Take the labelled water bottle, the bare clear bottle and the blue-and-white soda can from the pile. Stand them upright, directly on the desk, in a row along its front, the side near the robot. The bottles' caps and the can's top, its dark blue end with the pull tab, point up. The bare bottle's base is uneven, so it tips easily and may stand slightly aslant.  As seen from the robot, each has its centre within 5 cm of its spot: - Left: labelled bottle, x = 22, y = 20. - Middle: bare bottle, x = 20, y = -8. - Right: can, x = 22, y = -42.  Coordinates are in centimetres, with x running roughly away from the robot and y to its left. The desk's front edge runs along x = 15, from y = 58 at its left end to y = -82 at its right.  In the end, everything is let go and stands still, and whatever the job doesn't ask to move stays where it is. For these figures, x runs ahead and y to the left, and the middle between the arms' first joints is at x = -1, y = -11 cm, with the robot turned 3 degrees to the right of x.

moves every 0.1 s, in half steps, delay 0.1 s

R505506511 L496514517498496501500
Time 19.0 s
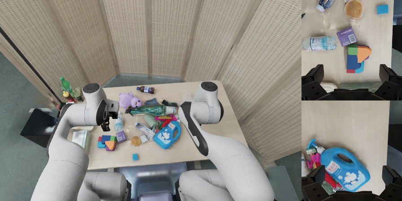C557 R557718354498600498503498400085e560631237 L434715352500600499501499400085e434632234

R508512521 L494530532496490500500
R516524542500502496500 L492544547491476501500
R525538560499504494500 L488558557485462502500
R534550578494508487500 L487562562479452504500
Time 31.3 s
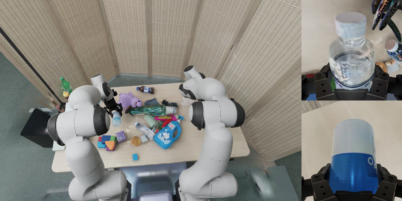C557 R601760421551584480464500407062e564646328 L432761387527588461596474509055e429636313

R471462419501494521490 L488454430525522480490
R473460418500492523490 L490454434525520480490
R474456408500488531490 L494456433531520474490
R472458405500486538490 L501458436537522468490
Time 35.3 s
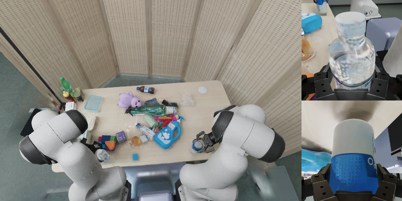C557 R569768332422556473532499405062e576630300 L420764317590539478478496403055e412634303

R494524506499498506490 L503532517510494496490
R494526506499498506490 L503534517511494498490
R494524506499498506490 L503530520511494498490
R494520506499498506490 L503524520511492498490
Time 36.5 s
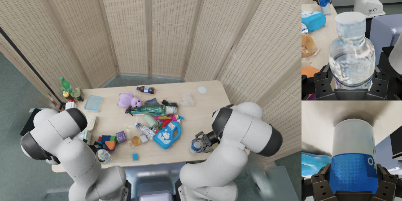C557 R568771333421554472533500406062e578633305 L420768319591537482481500402055e409637307

R499504498 L500508504
R499504498 L500508504
R499504498 L499508503
R499504498 L499508503
R499504498 L498508501
R499504498 L498508501
R499504498 L498508501
R499504498 L498508501
R499504498 L498508501
R499504498500500500523 L498508501499500503530
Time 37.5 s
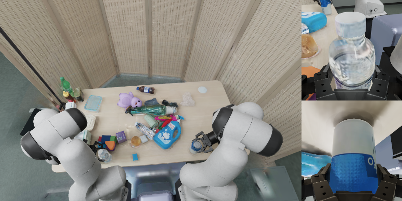C557 R568771333421554473533500405062e578633305 L420768319591537483481501402055e409637307

R499504498500500500523 L498508501499500503530
R499504498500500500523 L498508501499500503530
R501502497500500500516 L500504500498502501524
R503500501501500497505 L503496498499502498512
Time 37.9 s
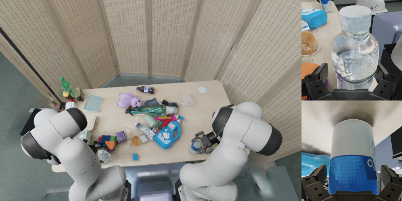C557 R568772332420553472533500406082e579633306 L420770319590539483481501402078e409637307

R505496504 L503492498
R503492505 L502490499
R502492503 L502490499
R501492502 L502490499
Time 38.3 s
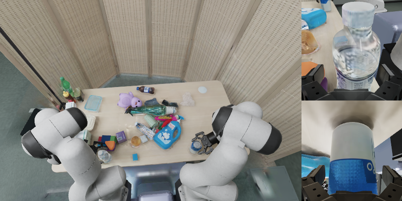C557 R568773333421554472533500406085e579634306 L420770319591539483481500402085e409638308

R500492500 L502490499
R499492498 L502492499
R499492498 L501494497
R508480502 L487476501
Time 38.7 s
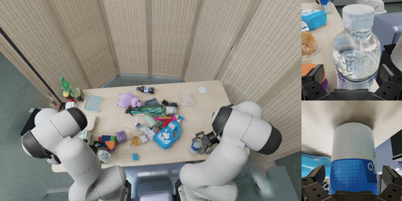C557 R568773333421554472533500406085e579634306 L420770319591538483481500402085e409637308

R517468504 L473456505
R533444508 L449422520
R550424509 L431394529
R556420508 L433390539498504508500
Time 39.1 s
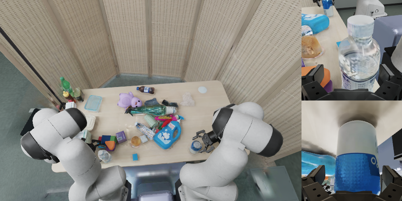C557 R571768336421555474532502405085e578632303 L416763323592536483481503402085e410636305

R558426502 L444396546498506513500
R552434496494498501500 L457408548499508517500
R538454489491496501500 L474436530497508514500
R531466486491496501500 L491450539498512515500
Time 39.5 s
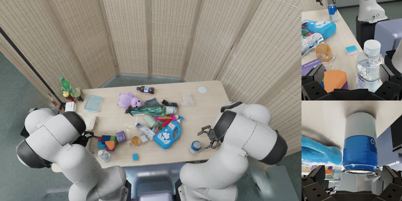C557 R577758339420555476530503405085e577630298 L408748332590540483479505402085e412632299

R526474484491494501500 L504460549497514518500
R524476483491494501500 L511460564499518522500
R522480482491494501500 L510468550498514520500
R519484481491496501500 L524478554499514522500
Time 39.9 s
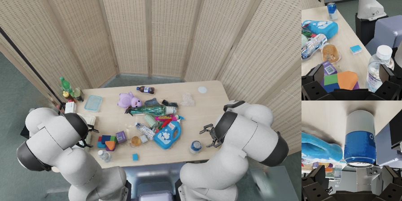C557 R579756340420555476531503405085e578630297 L409743341586546478472506404085e416630297

R516488481493496500500 L535488553500512523500
R512490478492496498500 L546496559501512525500
R512490478490496499500 L539498549502508522500
R512490478490496499500 L548504548504508521500
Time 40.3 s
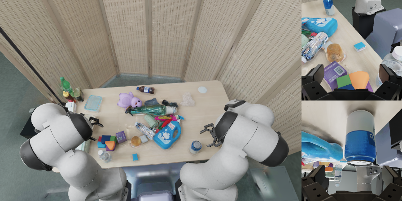C557 R580755339420555475531502405085e578630297 L415742349580553471463506407085e419629296

R510492482493496500500 L554510546505506520500
R508494490 L565514552506506522500
R504498495 L556512541504502518500
L564516538505502520500
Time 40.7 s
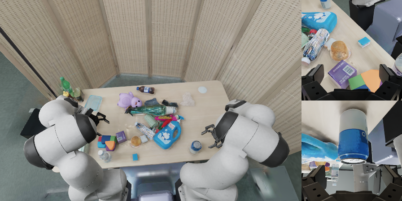C557 R581754337421554472533500405085e578630297 L422744355574560468456506410085e422629297

L567520536505502520500
L575524538508504521500
L564518528506502517500
L567518529506502517500
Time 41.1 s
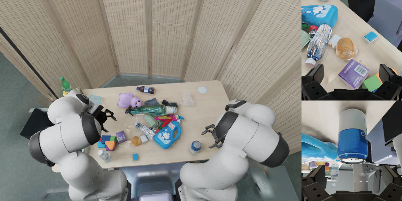C557 R581754337421554472533499405085e578630297 L432747362566566465450505414085e426629298

L567520532507502519500
L572524538508502521500
L560520529508500516500
L563524529508502516500
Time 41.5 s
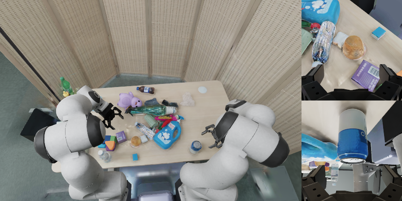C557 R581754337421554472533499405085e578630297 L442750367558573464444504417085e429629299

L565526533506502517500
L571532539507504519500
L558530533506502517500
L555532536505502516500
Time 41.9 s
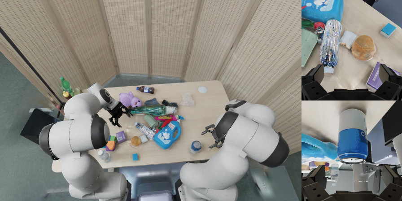C557 R581754337421554472533499405085e578630297 L453752371551578464439504421085e432629300

L546532537502500515500
L541532540501500513500
L537530541501500513500
L530528538500498512500
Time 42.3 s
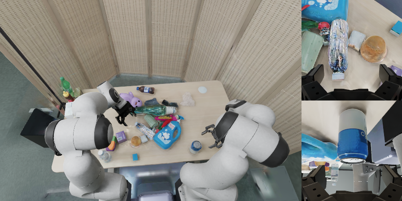C557 R581754337421554472533499405085e578630297 L461755375546581465436503423085e435630302

L519524531501498509500
L512520528501496509500
L509518525501496509500
L509516523500494507500
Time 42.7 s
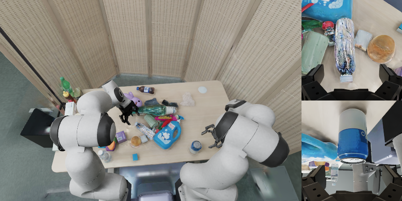C557 R581754337421554472533499406085e578630297 L466757377544582464435502424085e437631305

L512516523500494507500
L512516523500494507500
L513516525500494507500
L511516521500494507500
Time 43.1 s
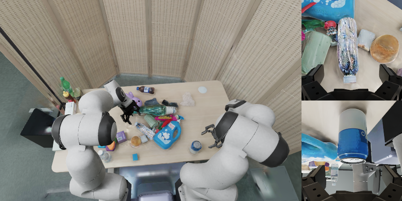C557 R581754337421554472533499406085e578630297 L468758379543583464434502425085e438632306

L505514520500494507500
L502512518499494506500
L498510515499494506500
L498510515499494506500
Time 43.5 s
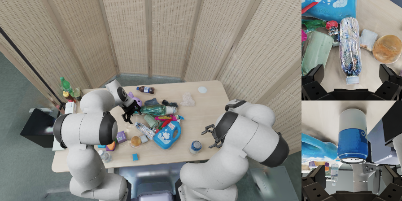C557 R581754337421554472533499406085e578630297 L469759379543583464434502425085e438633307

L497510514499494506500
L498508513500494504500
L498508508
L498504504
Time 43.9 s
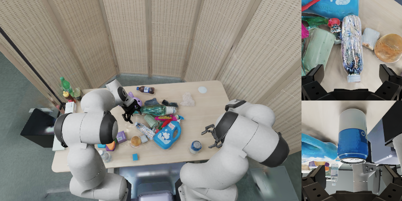C557 R581754337421554472533499406085e578630297 L469759381543583465436500423085e438633308

L496500500
L494498499
L494498499
L494498499
L494498499
L496498498
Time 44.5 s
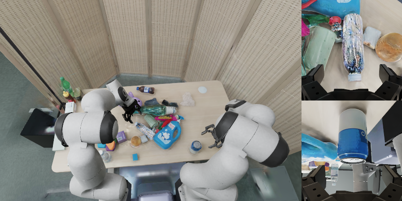C557 R581754337421554472533499406085e578630297 L469760381543584466437500422085e438633309

hold
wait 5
L506516491
L513532483
L523558472500496500494
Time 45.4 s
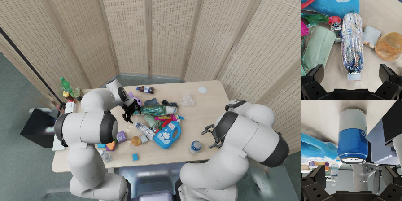C557 R581754337421554472533499406085e578630297 L469761381542584466436500423085e438633309

L532580464500494500494
L535586462499492498494
L542590462498492497500
L548590463500494496500
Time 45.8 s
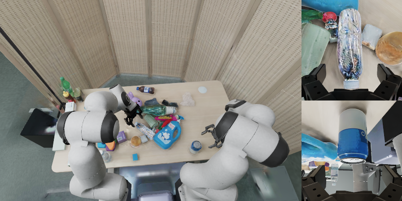C557 R581754337421554472533499406085e578630297 L472769377540585466437499422079e439635311

L546578472500496496500
L542568477501498494493
L537558480501498494493
L525540487503498493493
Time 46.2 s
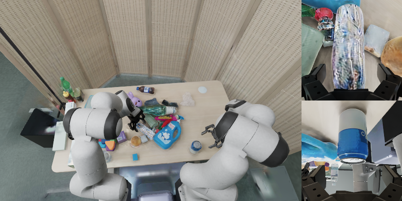C557 R581754337421554472533499406085e578630297 L477781372540585465438497421072e441638316

L518526491503498493500
L511516495503498493500
L510510496503498493500
L510508496503498493500
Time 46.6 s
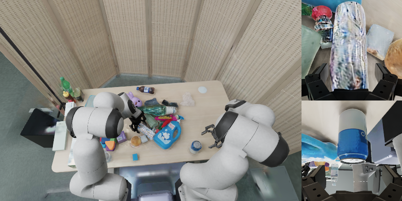C557 R581754337421554472533499406085e578630297 L478783372541584465438498421072e442639317

L507508496
L504508495
L502506499
L500504500500500500460
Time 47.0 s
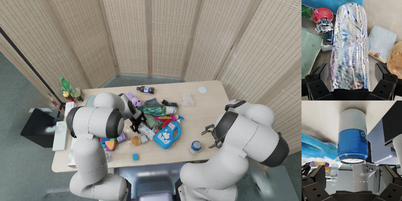C557 R581754337421554472533499406085e578630297 L480784371543584467439500421072e442639317

L499502503500500500460
L499500503500500500460
L499498503500500500460
L501498502500500500460
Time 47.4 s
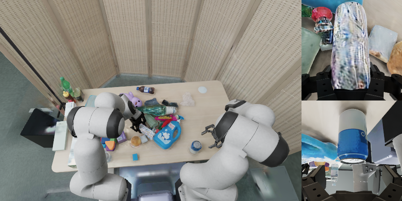C557 R581754337421554472533499406085e578630297 L479784371543584467439500421046e443639317

L501498502500500500460
L501498502500500500460
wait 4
L499482503
L496466505
L493436507
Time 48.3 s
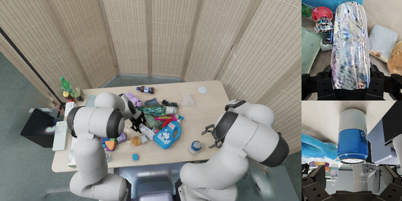C557 R581754337421554472533499406085e578630297 L479784371543584467439500421045e443639317

L488406507
L483384506
L479372504
L475390497497500507490
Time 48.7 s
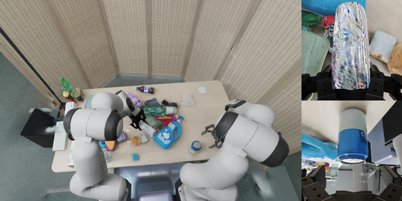C557 R581754337421554472533499406085e578630297 L480772375546583468439503421045e442636312

L476412491495500508490
L477446486495500508490
L479472485494500509490
L478488483494500509490
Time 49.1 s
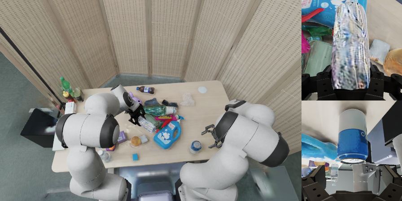C557 R581754337421554472533499406085e578630297 L479763376546583469439504421045e440632306

L478492483494500509490
L478492483494500509490
L478492483494500509490
L482492485495500508490
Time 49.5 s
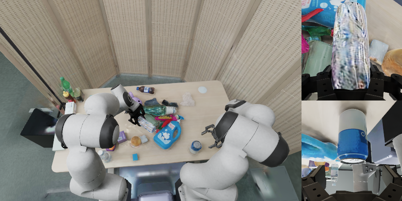C557 R581754337421554472533499406085e578630297 L478762375545583468439502421045e440632305

L488490491
L494490494
L500494496
L502498496
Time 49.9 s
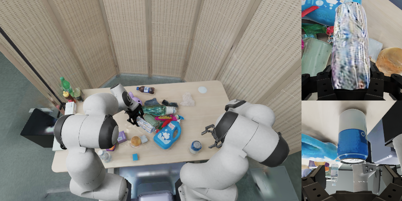C557 R581754337421554472533499406085e578630297 L476761374543584466439499421045e440631304

L504502495
L502504496
hold
hold
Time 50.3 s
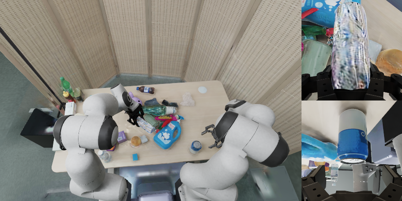C557 R581754337421554472533499406085e578630297 L477761373543584466438499421045e440631304

hold
L499502503
hold
hold
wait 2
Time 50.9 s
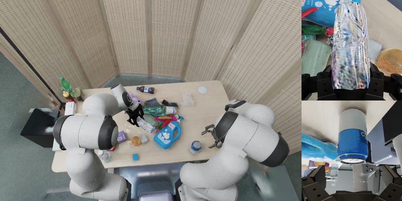C557 R581754337421554472533499406085e578630297 L476761373543584466439499421045e439631304

hold
L503484486500496504490
L505468474499494510490
L507454458498486523490
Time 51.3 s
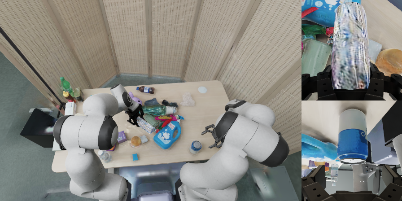C557 R581754337421554472533499406085e578630297 L477761373542584466440498420045e439630301

L507444451497480533490
L511444449497476542490
L511448449498472543490
L512456450498472546490
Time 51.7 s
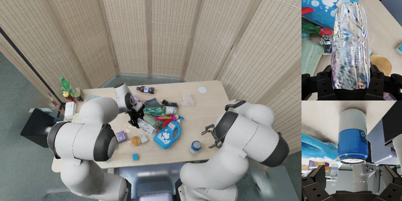C557 R581754337421554472533499406085e578630297 L477753366528590468451485414045e440627292

L510462452498472546490
L509466450497472544490
L509468450494472544490
L507468446492470545490
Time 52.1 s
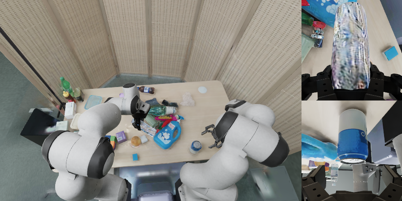C557 R581754337421554472533499406085e578630297 L478749361513595470466476409045e440625283

L507468446492470545490
L507468446493472546490
L510468447493472546490
L511468449493472546490
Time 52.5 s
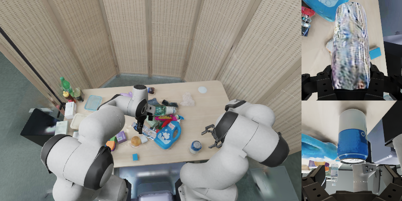C557 R581754337421554472533499406085e578630297 L478745353494595468488468406045e441624278

L513468452492472545490
L514470454492472545490
L515472456492472545490
L517478455492472547490
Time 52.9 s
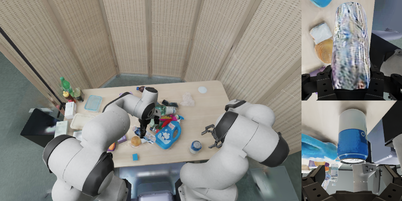C557 R581754337421554472533499406085e578630297 L479741343476590463514466407045e442624276

L519482455492472547490
L522492456489472547490
L525500456487472548490
L525512461486472546490
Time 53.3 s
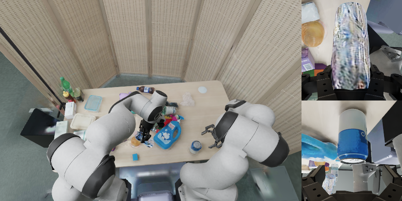C557 R581754337421554472533499406085e578630297 L479738334461582457536471411045e444624278

L526520463484472547490
L525532468484472547490
L524538471485472549490
L525550475485472549490
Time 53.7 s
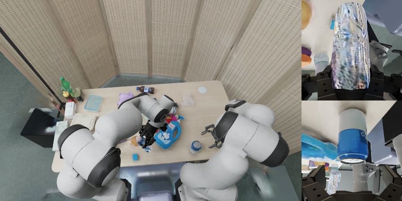C557 R581754337421554472533499406085e578630297 L480741327451570448555479419045e448627287

L524558478485472549490
L524572485486478539490
L522576494486486527490
L519574500488492519490
